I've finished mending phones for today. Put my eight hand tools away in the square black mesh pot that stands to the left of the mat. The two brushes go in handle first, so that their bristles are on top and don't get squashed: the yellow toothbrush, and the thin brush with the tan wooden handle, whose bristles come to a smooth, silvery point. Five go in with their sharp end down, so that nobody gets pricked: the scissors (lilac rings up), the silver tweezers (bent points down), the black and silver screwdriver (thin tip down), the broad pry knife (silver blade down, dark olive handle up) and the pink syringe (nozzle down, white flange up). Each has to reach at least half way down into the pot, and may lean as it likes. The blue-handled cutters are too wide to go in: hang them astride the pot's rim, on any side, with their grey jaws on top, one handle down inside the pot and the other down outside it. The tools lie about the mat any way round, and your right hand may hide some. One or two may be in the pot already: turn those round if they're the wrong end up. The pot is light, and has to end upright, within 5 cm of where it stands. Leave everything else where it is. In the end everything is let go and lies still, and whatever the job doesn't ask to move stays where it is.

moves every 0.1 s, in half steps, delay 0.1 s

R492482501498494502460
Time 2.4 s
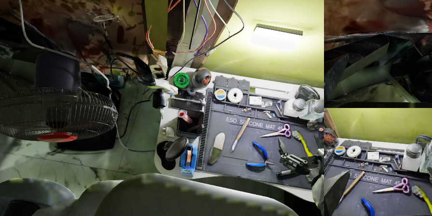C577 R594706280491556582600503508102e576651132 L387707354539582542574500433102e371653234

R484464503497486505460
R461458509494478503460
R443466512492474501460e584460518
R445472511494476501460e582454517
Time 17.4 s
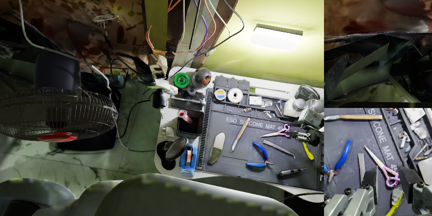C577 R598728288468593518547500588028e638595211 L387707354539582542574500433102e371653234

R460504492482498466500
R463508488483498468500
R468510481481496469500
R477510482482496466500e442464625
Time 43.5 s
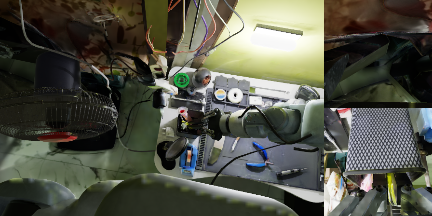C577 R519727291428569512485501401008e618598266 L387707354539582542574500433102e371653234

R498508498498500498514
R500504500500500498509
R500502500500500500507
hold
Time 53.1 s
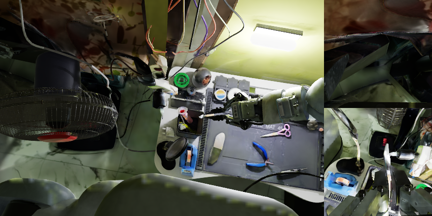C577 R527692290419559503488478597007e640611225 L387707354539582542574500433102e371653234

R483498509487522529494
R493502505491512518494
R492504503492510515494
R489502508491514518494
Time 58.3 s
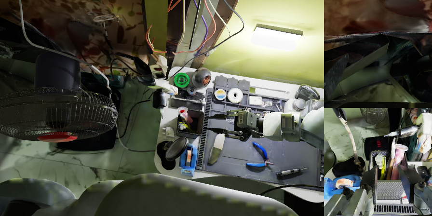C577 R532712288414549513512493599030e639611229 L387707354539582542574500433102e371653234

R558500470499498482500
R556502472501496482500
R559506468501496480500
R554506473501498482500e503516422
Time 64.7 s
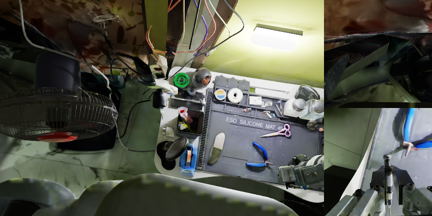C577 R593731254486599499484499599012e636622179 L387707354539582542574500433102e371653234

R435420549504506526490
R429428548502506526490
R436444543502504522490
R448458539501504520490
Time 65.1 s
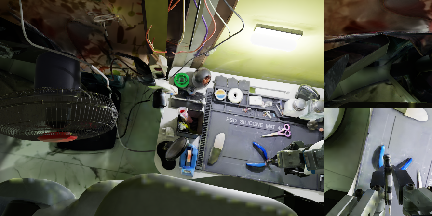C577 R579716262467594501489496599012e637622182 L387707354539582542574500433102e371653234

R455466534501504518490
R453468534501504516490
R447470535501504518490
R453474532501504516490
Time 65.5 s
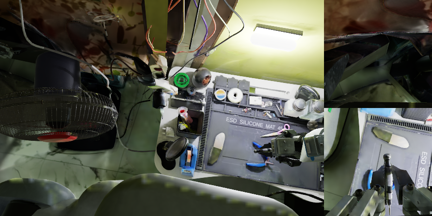C577 R567709269454589502493494600012e639618189 L387707354539582542574500433102e371653234

R452476530501504518490
R445474534501504520490
R454480526499502516490
R454482526499502516490
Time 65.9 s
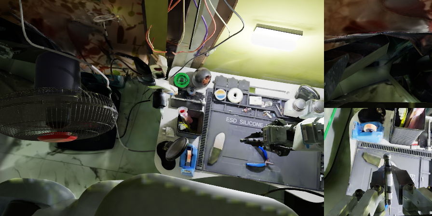C577 R556704275442582504497493600012e640614197 L387707354539582542574500433102e371653234

R446482531499504520490
R456486526501504516490
R457488523499504518490
R448482527500506526490
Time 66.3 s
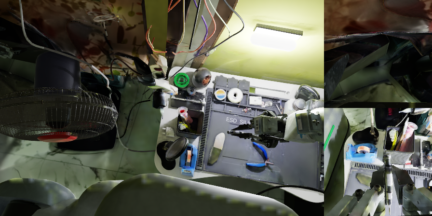C577 R546700281432573505500493600012e641611206 L387707354539582542574500433102e371653234

R450486529501506528490
R456490526498506527490
R461494523498506527490
R465496520500506526490
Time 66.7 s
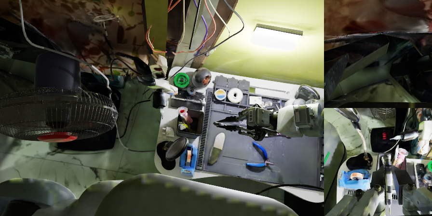C577 R536697286419558508506494600012e641610213 L387707354539582542574500433102e371653234

R472498515498506527490
R474498513498506527490
R480500513498506527490
R482500511499506529490
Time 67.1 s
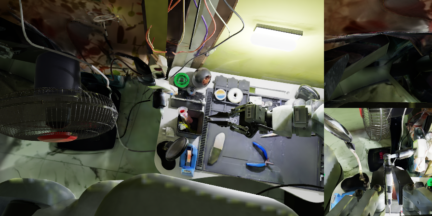C577 R529695289410541512511496599012e641612220 L387707354539582542574500433102e371653234

R482502511499508529490
R482504511498506527490
R483504509500504514490
R487506508
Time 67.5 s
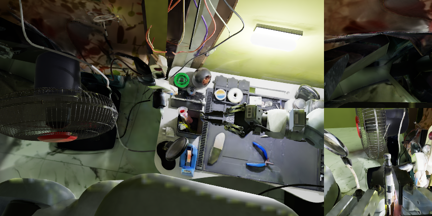C577 R525695291404523516516499599012e640616227 L387707354539582542574500433102e371653234

R487500506
R484500503
R484500503
R484502503
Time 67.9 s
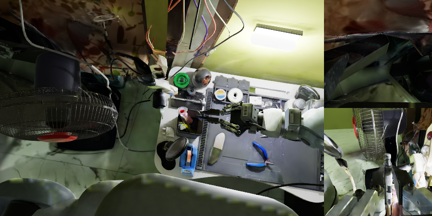C577 R523696292404523517517499599012e639617230 L387707354539582542574500433102e371653234

R488500502
R494500499
hold
hold
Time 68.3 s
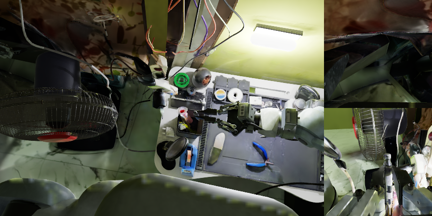C577 R522696292404523516517499599012e639618232 L387707354539582542574500433102e371653234

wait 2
R496516501499498496490
R494536501499498492490
R494554503498500490490
R494564503498502488490
R494566501498500486490
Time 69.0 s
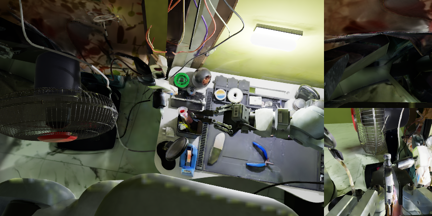C577 R520704293405528516516498599012e637619235 L387707354539582542574500433102e371653234

R494560499498500488490
R496542501499500492490
R498536498497500492490e489498528
R498532502499500492490e489494530
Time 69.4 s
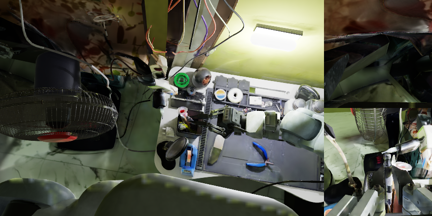C577 R519714292408535515516498599012e636622241 L387707354539582542574500433102e371653234

R500528502499500494490
R502524502499500494490
R502516502
R500512500
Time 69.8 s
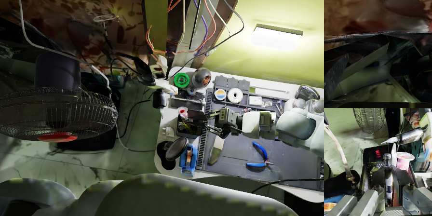C577 R518719293409539515515498599012e634622245 L387707354539582542574500433102e371653234

R500514502
R500514500499500496490e491494520
R500514502e491490522
R498512502
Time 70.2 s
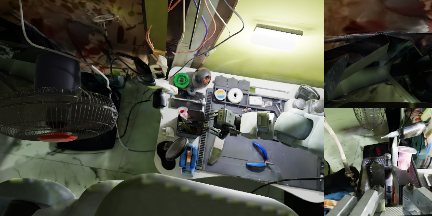C577 R518721293410540515515499599012e633622247 L387707354539582542574500433102e371653234

R500508502
R502506502500500498514
R502502502500500498509
R502500502500500500507
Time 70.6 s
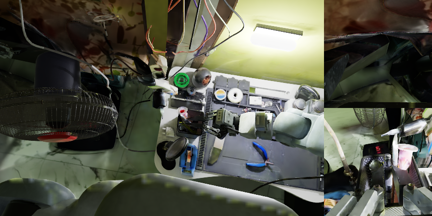C577 R518723293410541514515499599016e632622249 L387707354539582542574500433102e371653234

hold
hold
hold
hold
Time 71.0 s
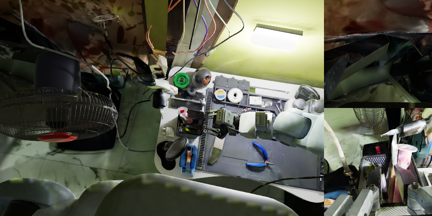C577 R518723293410541514515498599020e632621248 L387707354539582542574500433102e371653234

R510492498
R520484497
R528466497
R530454497
R531460491508490488530
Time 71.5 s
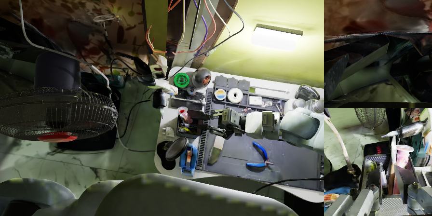C577 R522718292410541514515499599020e634618245 L387707354539582542574500433102e371653234

R530470485514480475530
R525480478516476473521
R522488472516476475506
R521500466514474473500
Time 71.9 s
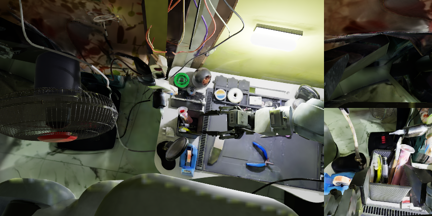C577 R528714288416554506500489599048e636610238 L387707354539582542574500433102e371653234

R519504468514474473500
R517508469514474473500
R514510465514474473500
R513512467514474473500
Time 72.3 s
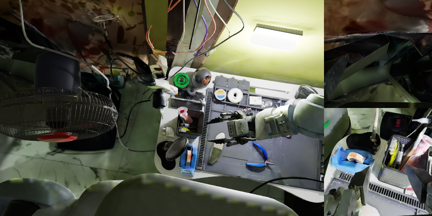C577 R533717282428570498479481596049e636604237 L387707354539582542574500433102e371653234

R513512467514474473500
R511514468516474473500e492482512
R511516468514474473500e490484516
R507516468514472475500
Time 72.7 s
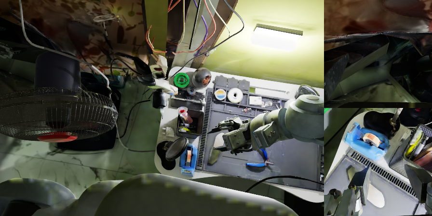C577 R537720276445583495458478588049e634599239 L387707354539582542574500433102e371653234

R508516474514472473500
R506516475514474473500
R506516475514474473500
R504516477514472473500
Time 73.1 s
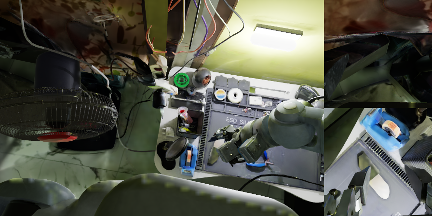C577 R539724272463593495439480577049e629595247 L387707354539582542574500433102e371653234

R505516479514472473500
R503516481514472473500
R501516480512472474500
R498508486508484485500
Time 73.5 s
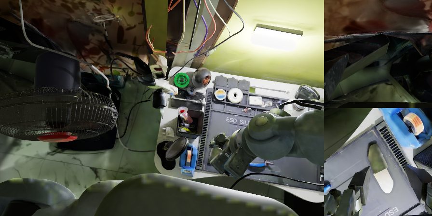C577 R542728269483599500422487562049e620592260 L387707354539582542574500433102e371653234

R496508490506486489500
R501512494508484485500
R498512490507482483500
R499510492508484487500
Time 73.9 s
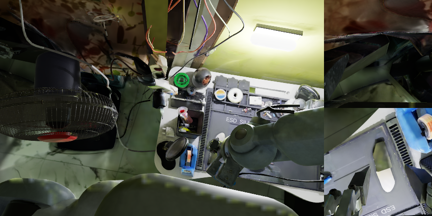C577 R542730268495600505415493552049e611592271 L387707354539582542574500433102e371653234

R497512494508486488500
R499512494506488487500
R499510492502490489500
R495504497502494498500
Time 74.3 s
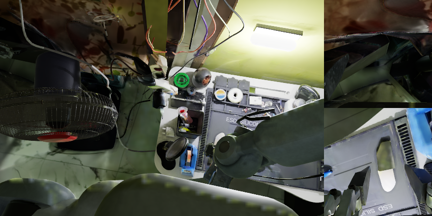C577 R543733267504600509410499544049e601593279 L387707354539582542574500433102e371653234

hold
hold
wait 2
R502518502500496500500
R504534501500494500500
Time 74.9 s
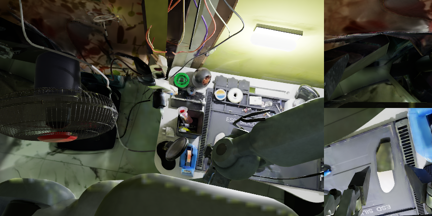C577 R542733267504599510409499542049e599594281 L387707354539582542574500433102e371653234

R504534499500494498500
R504528499
R503524504500496500500e505528503
R503522504e512528500
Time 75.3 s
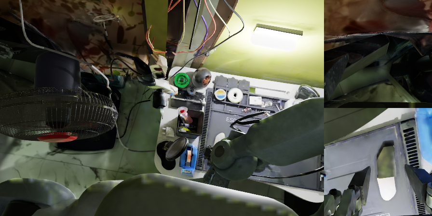C577 R543739267504599510408500539049e597598283 L387707354539582542574500433102e371653234

R502518500
R500510502
R501508504
R501512504
